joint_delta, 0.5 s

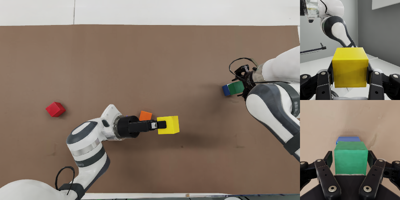R joints -16 14 18 -113 -6 127 82, 596 -382 69, -1 -1 -100, -97 -25 1, 67. L joints -28 15 -2 -134 -129 78 63, 449 -48 270, 7 -86 50, -4 50 87, 49. Camera 465 5 752, 12 -1 -99, -1 -100 1

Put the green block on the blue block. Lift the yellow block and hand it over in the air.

R495467507524529447485520 L500500500501500500500460
